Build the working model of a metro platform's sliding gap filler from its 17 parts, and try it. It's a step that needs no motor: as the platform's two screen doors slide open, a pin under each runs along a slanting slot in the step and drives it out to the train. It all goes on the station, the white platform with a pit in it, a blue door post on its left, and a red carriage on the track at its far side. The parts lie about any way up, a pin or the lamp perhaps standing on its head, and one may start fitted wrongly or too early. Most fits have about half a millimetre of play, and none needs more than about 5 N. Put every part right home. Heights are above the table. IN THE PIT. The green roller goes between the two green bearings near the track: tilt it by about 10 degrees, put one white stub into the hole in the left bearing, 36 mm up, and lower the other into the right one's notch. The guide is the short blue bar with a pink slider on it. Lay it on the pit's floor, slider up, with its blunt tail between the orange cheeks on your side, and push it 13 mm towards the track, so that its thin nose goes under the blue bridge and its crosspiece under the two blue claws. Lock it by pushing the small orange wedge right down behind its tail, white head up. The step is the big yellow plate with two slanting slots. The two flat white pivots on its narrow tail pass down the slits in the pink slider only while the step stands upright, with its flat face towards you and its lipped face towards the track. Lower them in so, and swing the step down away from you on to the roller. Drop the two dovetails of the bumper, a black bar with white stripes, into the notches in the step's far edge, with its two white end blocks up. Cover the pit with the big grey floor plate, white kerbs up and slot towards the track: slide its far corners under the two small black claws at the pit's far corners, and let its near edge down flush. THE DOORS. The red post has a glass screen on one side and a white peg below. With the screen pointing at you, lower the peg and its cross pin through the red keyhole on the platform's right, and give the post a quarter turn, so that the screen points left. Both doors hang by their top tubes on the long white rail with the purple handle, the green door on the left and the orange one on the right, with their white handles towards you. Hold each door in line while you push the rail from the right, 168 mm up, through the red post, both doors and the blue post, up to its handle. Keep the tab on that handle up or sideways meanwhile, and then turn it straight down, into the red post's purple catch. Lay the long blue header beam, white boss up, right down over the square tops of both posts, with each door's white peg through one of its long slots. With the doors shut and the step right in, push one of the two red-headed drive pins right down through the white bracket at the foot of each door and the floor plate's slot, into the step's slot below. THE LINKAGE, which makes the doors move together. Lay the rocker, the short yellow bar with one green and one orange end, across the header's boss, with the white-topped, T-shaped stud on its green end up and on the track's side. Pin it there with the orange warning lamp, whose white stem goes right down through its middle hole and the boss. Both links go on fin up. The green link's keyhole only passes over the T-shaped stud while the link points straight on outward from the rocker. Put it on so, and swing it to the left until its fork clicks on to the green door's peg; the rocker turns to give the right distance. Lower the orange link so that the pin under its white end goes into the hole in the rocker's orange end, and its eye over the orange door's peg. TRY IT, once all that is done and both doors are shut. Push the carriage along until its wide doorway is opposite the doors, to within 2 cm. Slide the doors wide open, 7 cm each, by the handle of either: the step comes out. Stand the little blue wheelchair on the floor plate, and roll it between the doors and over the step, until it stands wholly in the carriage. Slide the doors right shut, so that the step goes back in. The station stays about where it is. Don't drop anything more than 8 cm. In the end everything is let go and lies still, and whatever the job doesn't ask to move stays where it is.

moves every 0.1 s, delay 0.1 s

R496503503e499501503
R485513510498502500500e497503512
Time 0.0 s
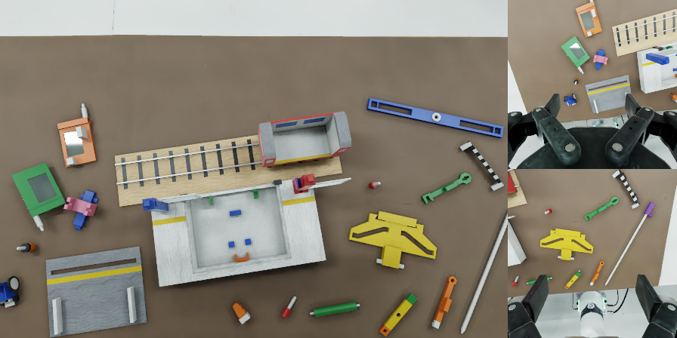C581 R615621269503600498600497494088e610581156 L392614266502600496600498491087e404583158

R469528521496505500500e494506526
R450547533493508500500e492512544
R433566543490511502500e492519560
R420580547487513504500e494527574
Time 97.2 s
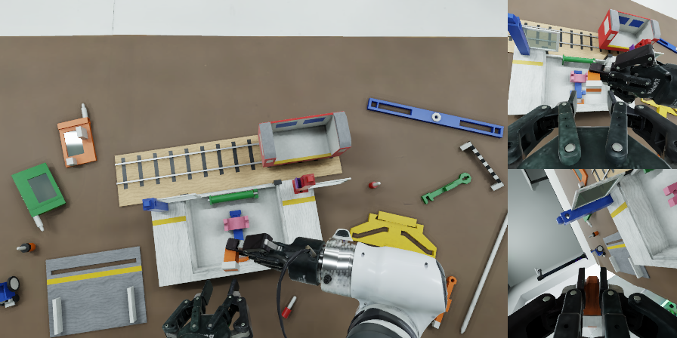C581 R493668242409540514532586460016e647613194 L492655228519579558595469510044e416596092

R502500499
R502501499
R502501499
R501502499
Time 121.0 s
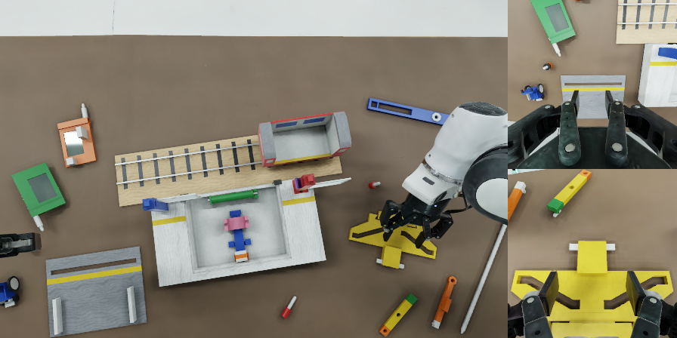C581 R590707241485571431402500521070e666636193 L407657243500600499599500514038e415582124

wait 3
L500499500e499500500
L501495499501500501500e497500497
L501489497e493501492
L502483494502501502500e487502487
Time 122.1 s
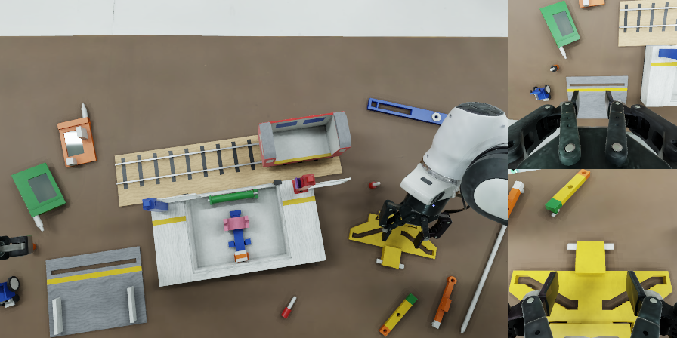C581 R589707241486571431402501521070e666636194 L406649242495600504599504513038e409583119

L501468477505500500500e449510472
L499472479505500499500e441512477
L498478481504500498500e434514484
L497485485503500497500e429517493
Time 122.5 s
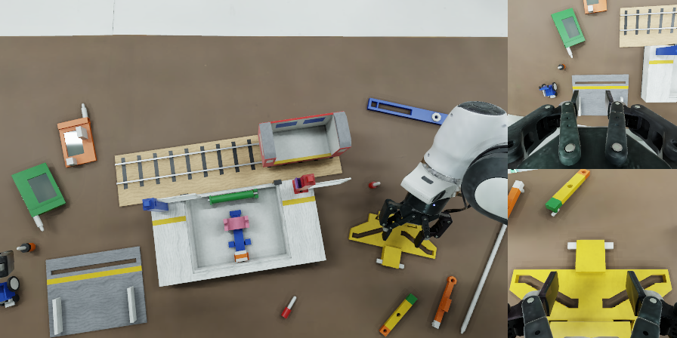C581 R589707241486571431402501521070e666636194 L405639238493599510599506513038e395586113

L497493488501501496500e425519503
L497501493499501495500e424521513
L498510498498501494500e424523522
L500518502496502494500e427526531
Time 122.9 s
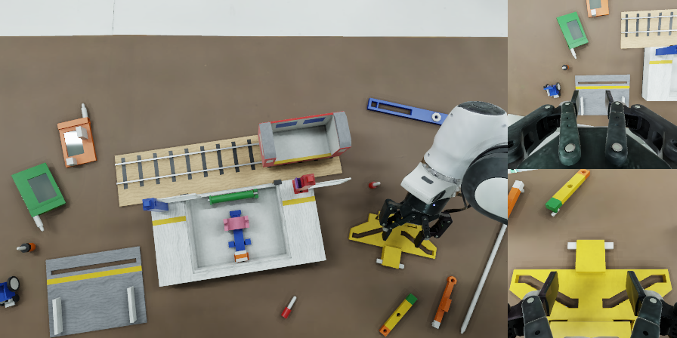C581 R589707241486571431402501521070e666636194 L402637237494599512599504513038e377590115

L504526505495502494500e431527539
L508531507493502494500e437529544
L512535508493503495500e444529548
L515537508492503496500e452529549
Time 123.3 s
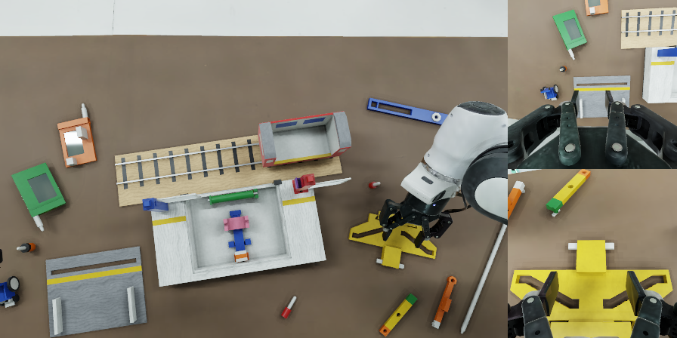C581 R590707241486571431402501521070e666636194 L401644240497600508599502511038e360596125

L516536507492503496500e459527547
L517533505493503497500e467525543
L515527503494503497500e473522536
L513520500495502498500e480518527
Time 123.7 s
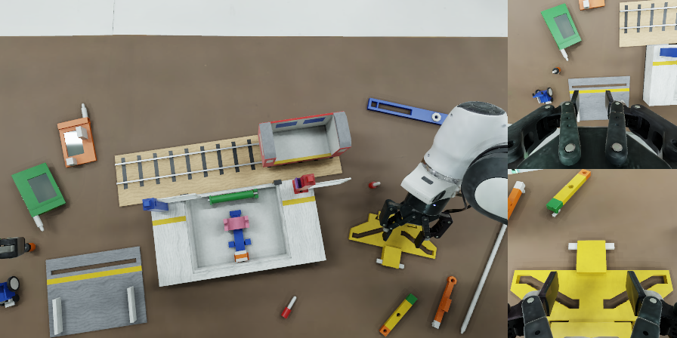C581 R590707241486571431402501521070e666636194 L403652244498600503600501510038e352601135

L510512497496501498500e485514518
L507508496497501498500
L506505496498501498500
L506505496
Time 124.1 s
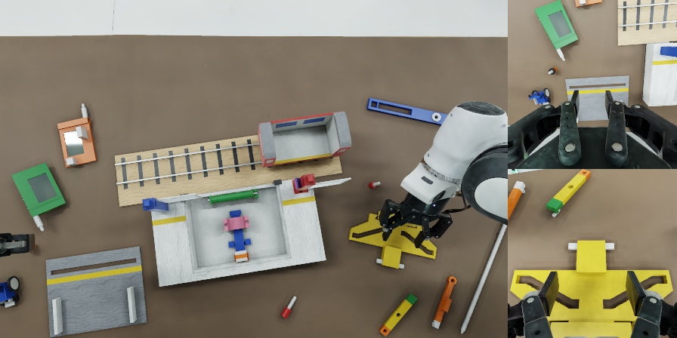C581 R590707241486571431402501521070e666636194 L405655244499600501600501509038e350603139

L506506496
L506506496
L506506496
L506505497
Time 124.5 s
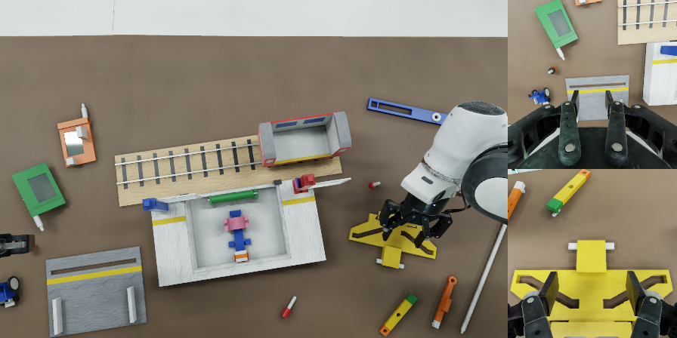C581 R590707241486571431402501521070e665636194 L405655244499600501600501508038e349603140

L504504498
L502502499
hold
hold
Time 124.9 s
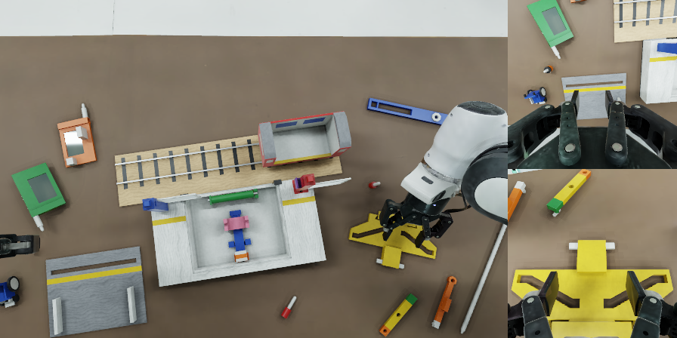C581 R590707241486571431402501521070e665636194 L406656243501600499600499508038e347605142

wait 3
R498508492
R496516483
R494522477
R493526474
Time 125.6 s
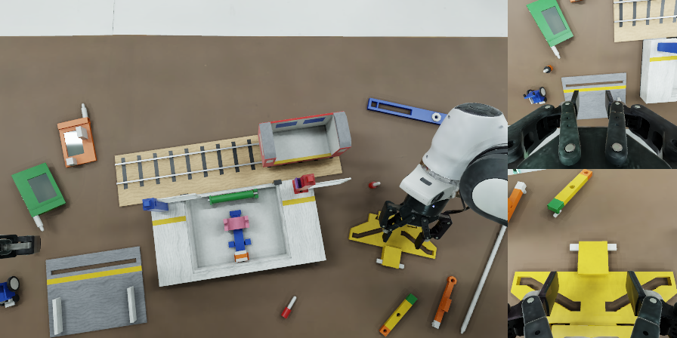C581 R589710239487570429402502520070e666636194 L407656243501600499600499508038e347605141

R494523477
R497519482
R498512488502502501500
R498508493503503501500
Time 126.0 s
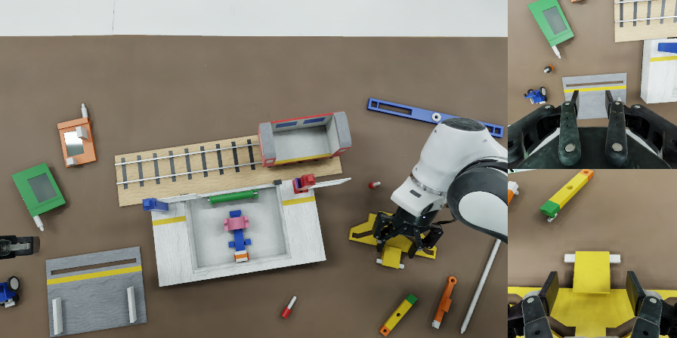C581 R589714234488569428402502519070e667637193 L406656243501600500600500508038e347605141

R497506496503503501500
R497505497503503501500
R497505497503502500500
R497505497503502500500
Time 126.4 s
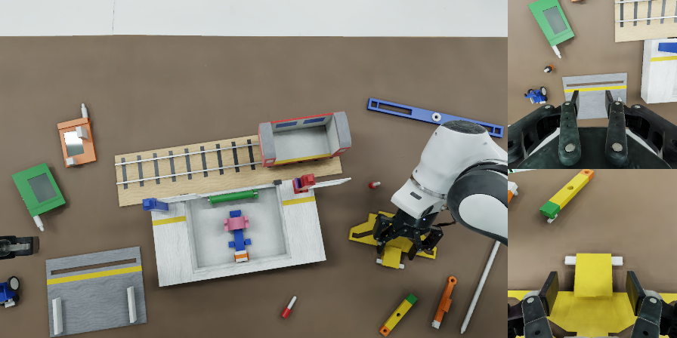C581 R589715233488569428402502519070e667637192 L406656243500600500600500508038e347605141

R497504497502502501500
R497502498
R498500499
R497499500
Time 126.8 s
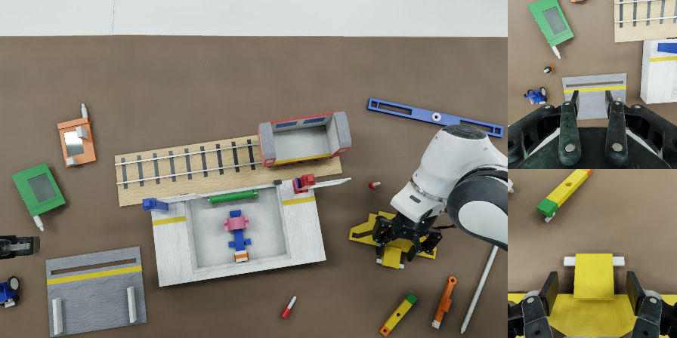C581 R589716233487570430402503520070e668637191 L406656243501600500600499508038e347605141

R496499501
R496500501
R496501501
R498501500
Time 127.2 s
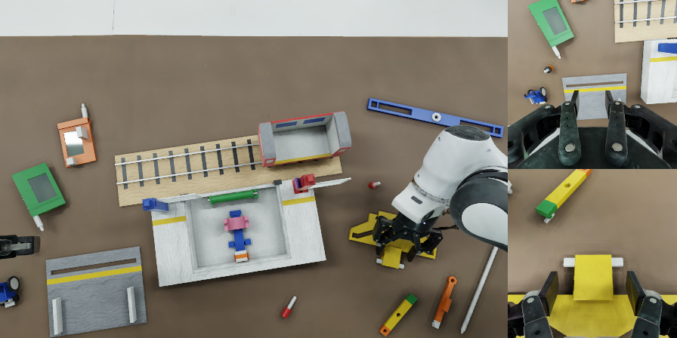C581 R588716232486571431402501521070e669638190 L406656243500600500600500508038e347605141

hold
hold
R502499502
R502498502
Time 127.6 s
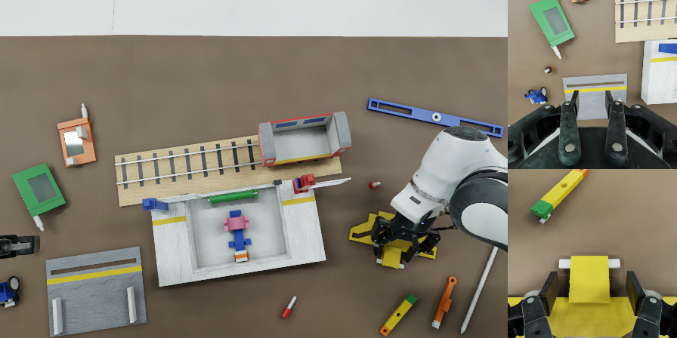C581 R587716232485570430402500521070e670639190 L406656243500600500600500508038e347605141

R502498502
R502499501500500499460
R502499500500499499460
R502499500500499499460
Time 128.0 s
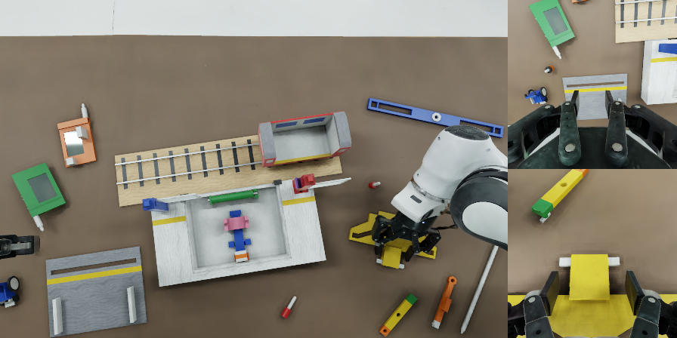C581 R588716233485570430402500522060e670639190 L406656243500600500600500508038e347605141

R502500500500499499460
R501500500500500499461
R501500500500500499461
R501500500500500499461
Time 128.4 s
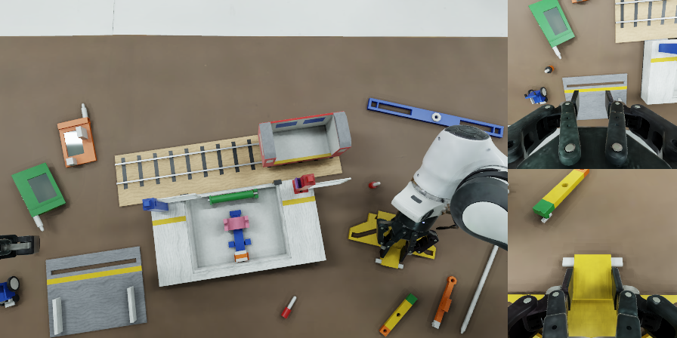C581 R588716233485570430402501521040e670639190 L406656243500600500600500508038e347605141

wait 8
R501489500
R501479500
R495461501499504498490
R489445501498508496490
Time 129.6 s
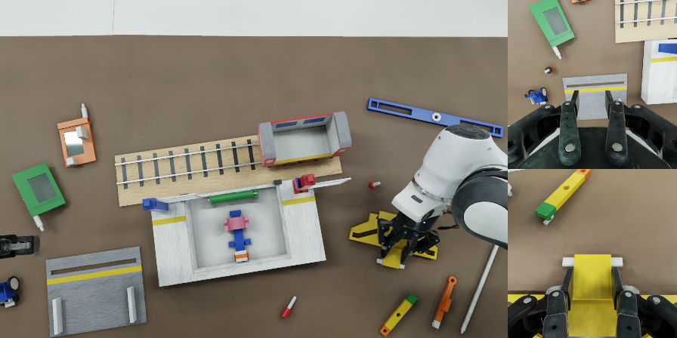C581 R588714233486570430402502522040e670638190 L406656243500600500600500508038e347605141

R476433500494519492490
R467429500492528487490
R460432501489535484490
R455437502487539482490
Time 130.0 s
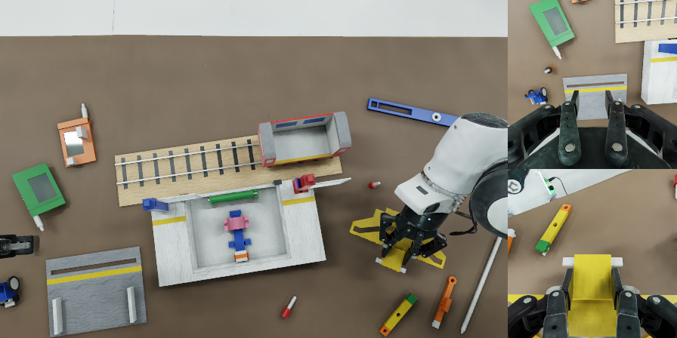C581 R581697233480568430409514540040e668633190 L406656243500600500600500508038e347605141

R451445504485542481490 L510498498502505497535
R449451505483543480490 L520495496504510495535
R448458505480544479490 L538491493509518491535
R446464505478544479490 L554487488513525487521
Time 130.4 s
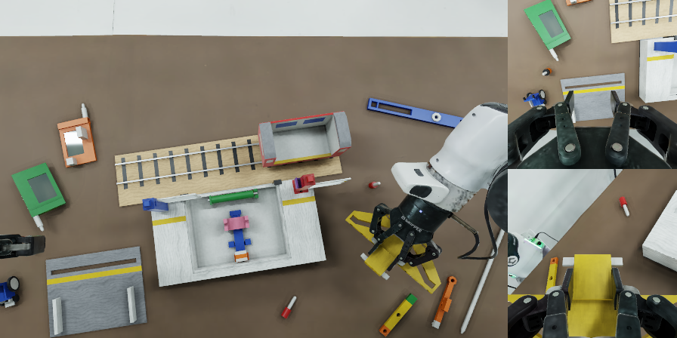C581 R567680234464563431438539568040e663622188 L408655244502600501600498503058e347605141

R444471504475544479490 L566486483516530485508
R443476503473543480490 L571486478518533483500
R444482504470543480490 L572487476520534483500
R444487505468542480490 L571487476522535483500
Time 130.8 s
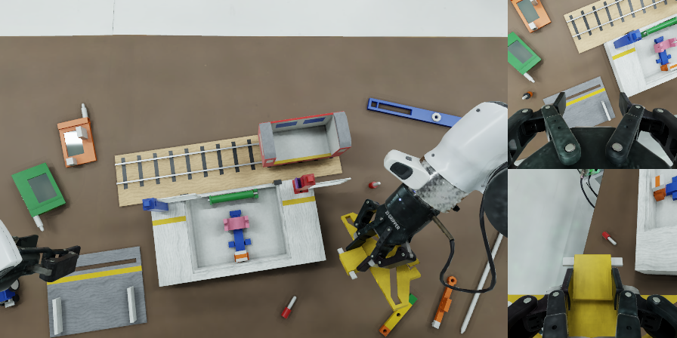C581 R550669235449556435482567572040e658614186 L426650243515598513596489474073e344609142

R445492507466542481490 L569486478525534485500
R445494508465541481490 L568486479527533486500
R445496508463540482490 L568485479529532488500
R445498509461539483490 L568484478530531489500
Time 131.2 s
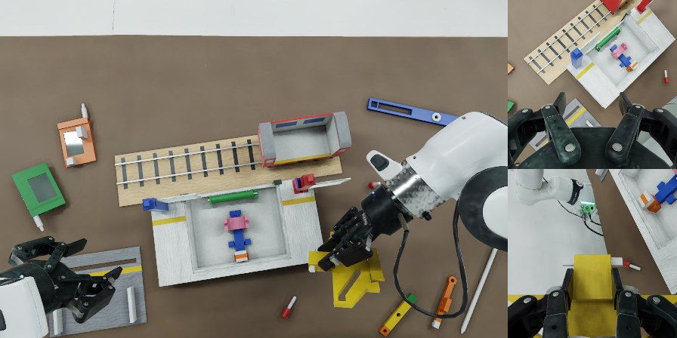C581 R533665236434546441522587543040e651607185 L447646239534590526580487441073e337618146

R446500510459537484490 L568483477531530490500
R446502511458536485490 L568483477532529491500
R447504511456534486490 L568482477533528493500
R447505512455533487490 L567483477534527494500
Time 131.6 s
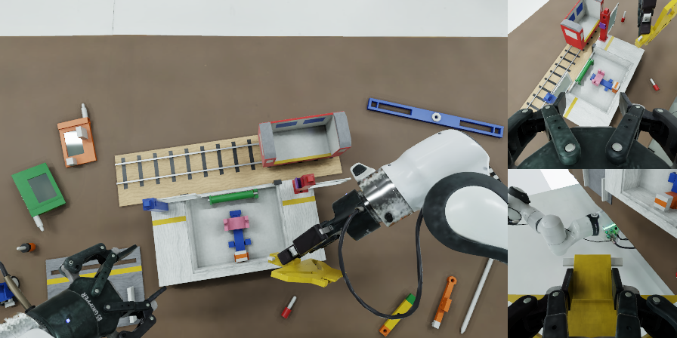C581 R516663237422535449544589493040e644603185 L468640236550577539559504419073e335623153

R448506512453531489490 L564484478532524495500
R449506513452530490490 L561486480531522495500
R455506513456526492490 L554497491524516497500
R461506513460523493490 L550508501517511498500
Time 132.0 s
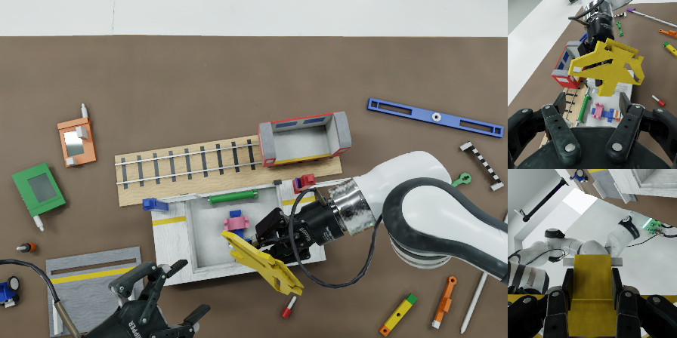C581 R499662238412523458545567441040e638602189 L486635232564560548539529413073e337623161

R472505513470518495490 L539514508510506499500
R481505513477515497490 L532514510505502499500
R492504512486511499490 L521506509503500499500
R499504512492508500490 L513499505
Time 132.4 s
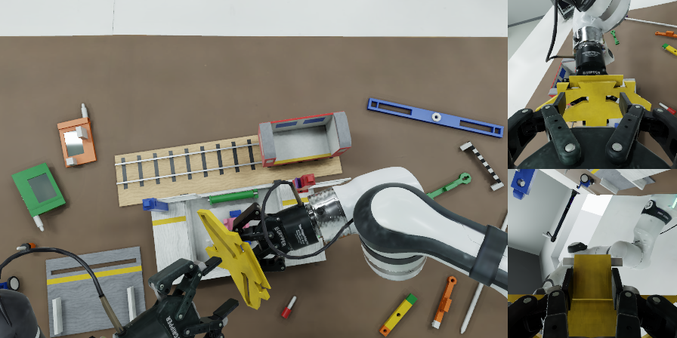C581 R489663238408517466538542418040e633602192 L497641234567556548532537413073e343619167

R502504511495506501490 L508495502502499498500
R503503511497505501490 L506494500502499498500
R502503510498505502490 L505494499502499498500
R502502509498505502490 L505495498502500498500
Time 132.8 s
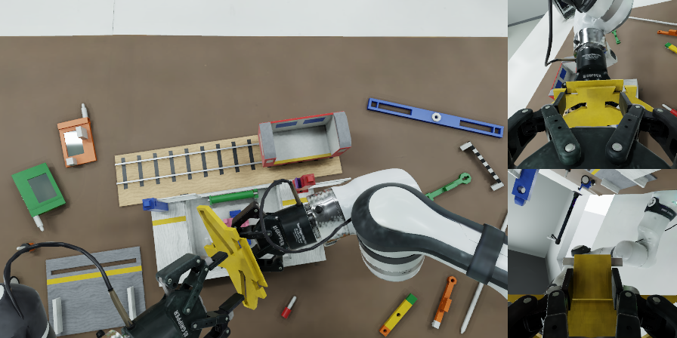C581 R489663239407517467537540416040e633603192 L498641235567556549532538413073e344617168

R502502508499504502490 L505496498
R502502504 L504497498
R501501502 L502498499
hold
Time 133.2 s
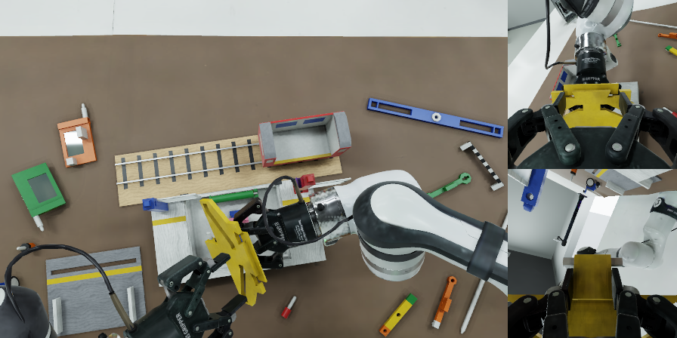C581 R489664241406516470534538414040e633603192 L499640234568554550533538414073e345617169

hold
R501498500
R501498500
R501498500
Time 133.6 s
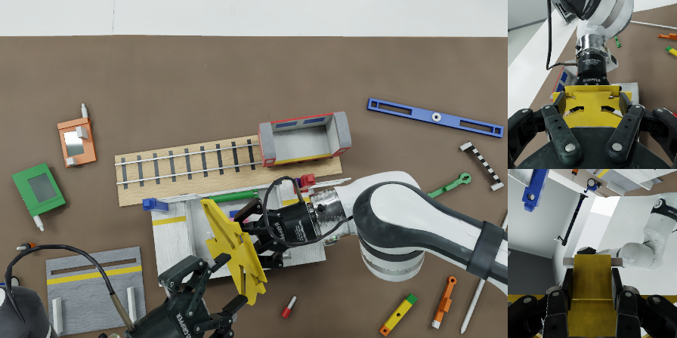C581 R489664241406516470534539414040e633603192 L499639234568554550533538414073e345617169

hold
hold
hold
hold
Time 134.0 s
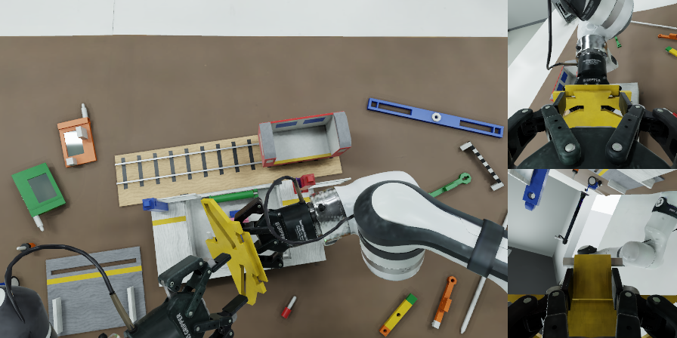C581 R489664241406515470533539414040e633604193 L499639234568554550533538414073e345617169

hold
hold
hold
hold
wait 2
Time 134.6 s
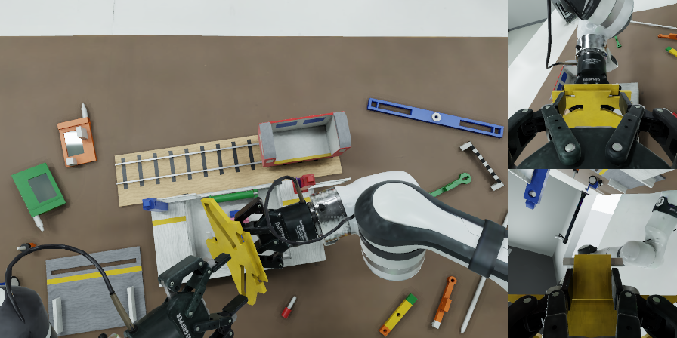C581 R489664241406514470533539414040e634604193 L499639234568554550533538414073e345616169

hold
L506507505
L513513511500499501500
L518517514
L524518515
L524514513
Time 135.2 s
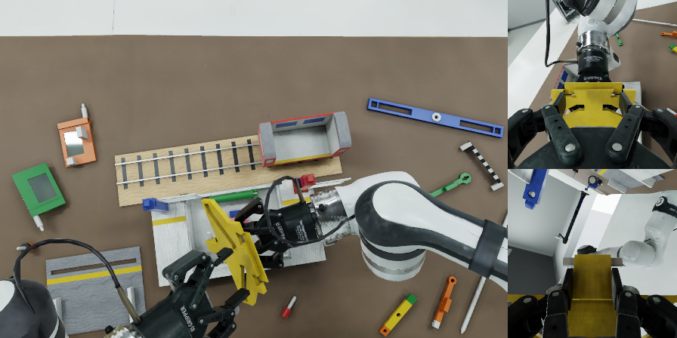C581 R489664241406514470533539414040e634604193 L501643237567554550533539414073e347615171

L521510512
L514505509
L509502506
L505500504
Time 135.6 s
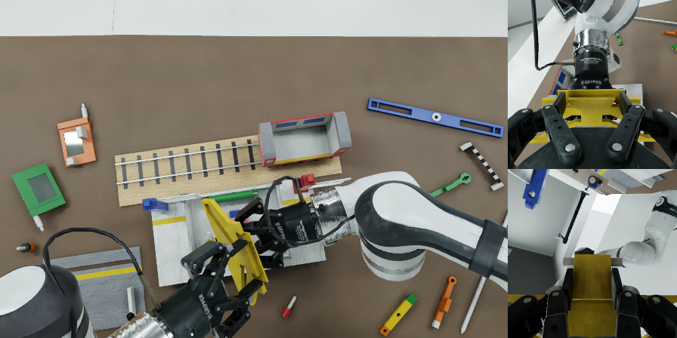C581 R489664241406514470533539414040e634604193 L505646240567555550533539414073e352612175

L504499502
L503500502
L503500501
L503500501
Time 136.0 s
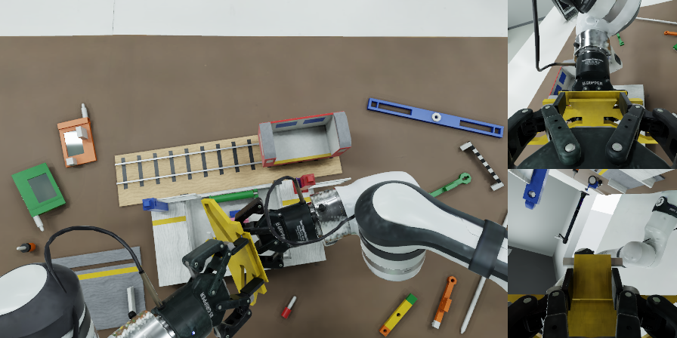C581 R489664241406514470533539414040e634604193 L506646240567555550533539414073e352612175

L503500501
L503500501
hold
hold
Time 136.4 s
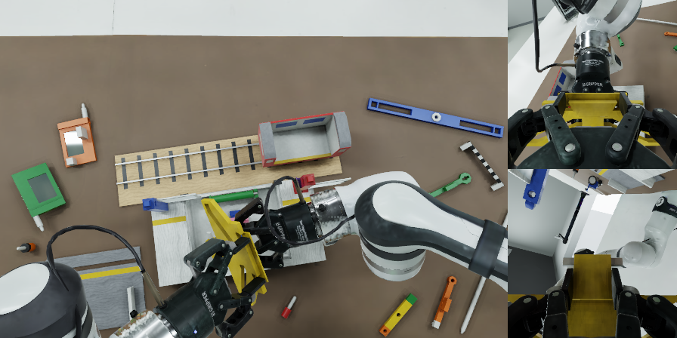C581 R489664241406514470533539414040e634604193 L506646240567555550533539414073e353611175

hold
hold
hold
hold
L499500499500500500460
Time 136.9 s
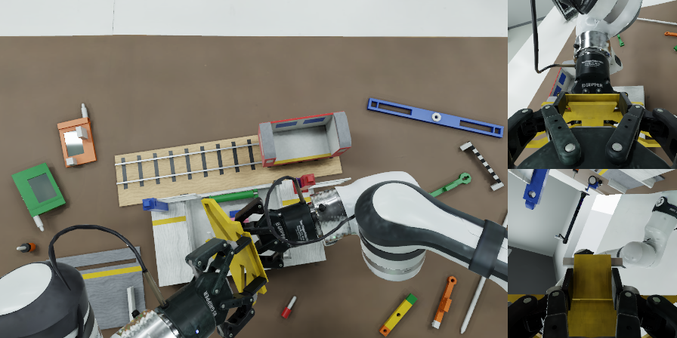C581 R489664241406514470533539414040e634604193 L507646240567555550533539414073e353611175

L499500499500500500460
L499500499500500500460
L499500499500499500460
L499500499500499500460
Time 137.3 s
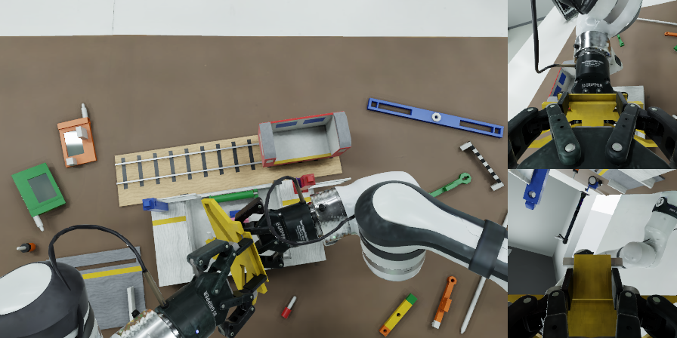C581 R489664241406515470533539414040e634604193 L507646240567555550533539414065e353611175

L499500499500500500460
hold
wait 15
R500500500500500499514
R500501500500500499513
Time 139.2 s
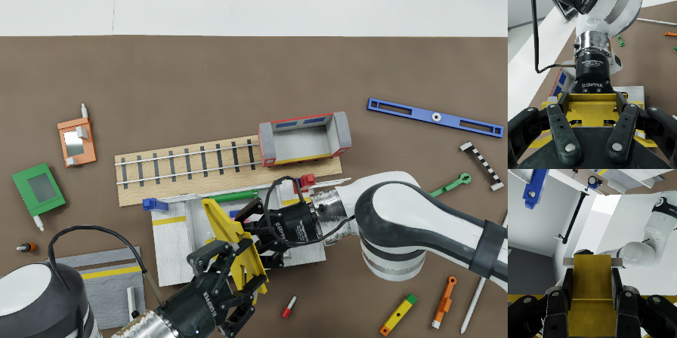C581 R489664241406515470533539414040e634604192 L507646240567555551533539414065e353611175

R500501500499500499513
R500501500500500500507
hold
hold
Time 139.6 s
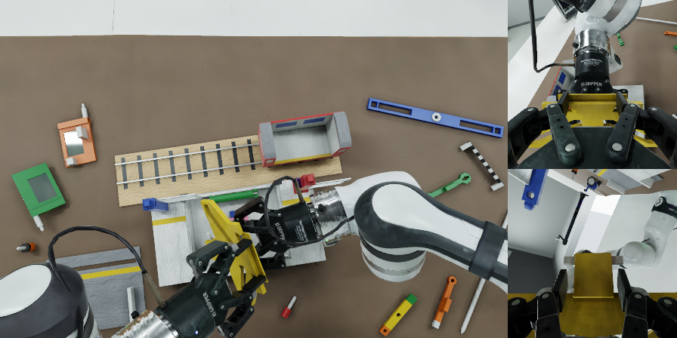C581 R489664241406515470534538414053e633603192 L506646240566555551533539414065e353611175

hold
hold
hold
hold
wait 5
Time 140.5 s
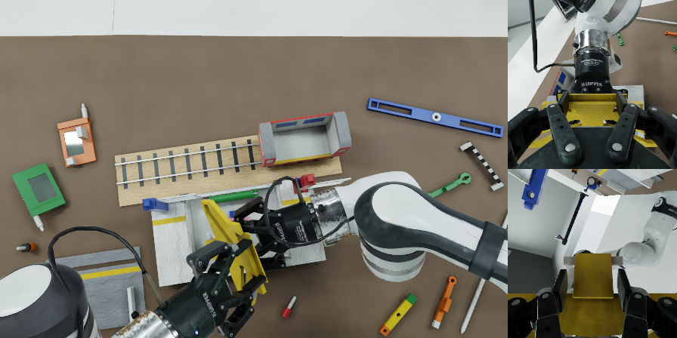C581 R489664241406515470534539414053e634603192 L506646240567555551533539414065e353611175

hold
R510498504
R520497507
R539493513500500499500
R556491517
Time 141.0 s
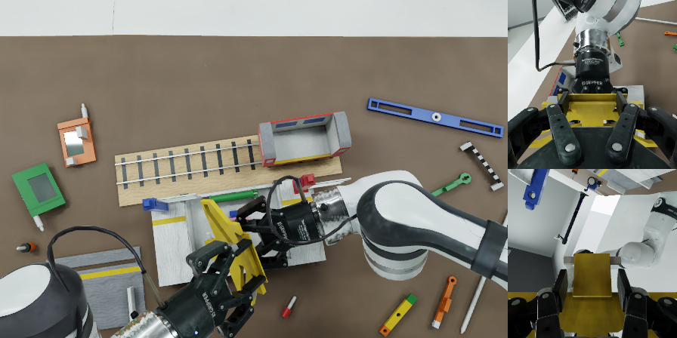C581 R491664242406515470534540415053e635603191 L506646240567555551533539414065e353611175

R570491518502501490500 L499504503501493498490
R577491516503501482500 L497507506501487496490
R576493512505501474500 L494513509502477492490
R573498508507502468500 L493520509503470491490
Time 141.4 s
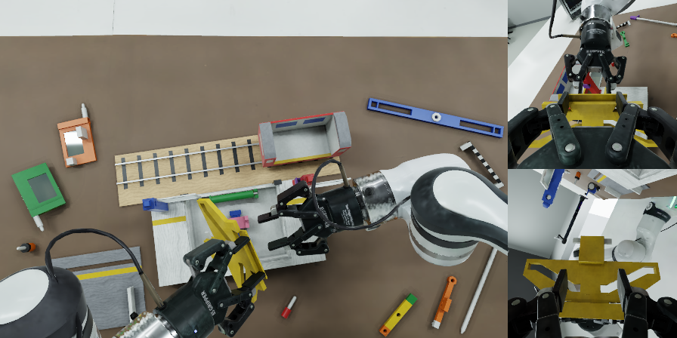C581 R511660248407520470536541416053e641600183 L505646242565552556540538417065e353611175

R570503508508502464500 L491526509504465488490
R569506509508502462500 L491530510506463487490
R570506512508503462500 L492532511508462485490
R571503515508503464500 L493532512510462483490
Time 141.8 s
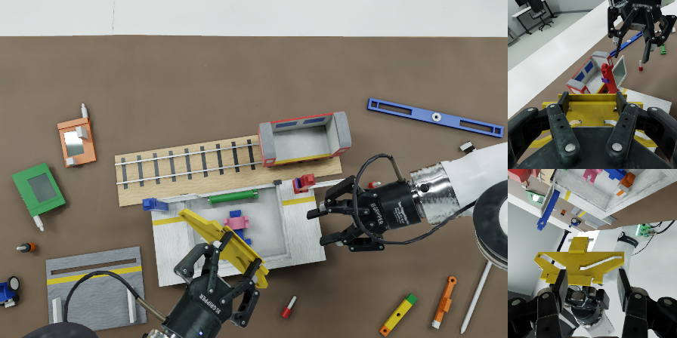C581 R533659250417549473548537420053e638590166 L501651245547543577571533438065e357607174

R571499516508503466500 L495531513513463481490
R572495517508503468500 L496529514516464480490
R572493517508503469500 L497527515519467481490
R571491517509503469500 L498525516520469482490
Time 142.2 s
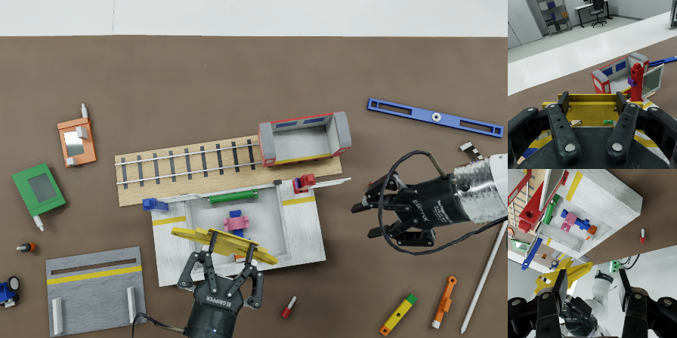C581 R556661254439576479559526423053e633585156 L496659248519529594595519474065e373597174

R571490517509503469500 L499521518521473483490
R570489517510503469500 L500514519521475484490
R569489517510503470500 L501509519521479487490
R568489517510504470500 L502503518521482489490
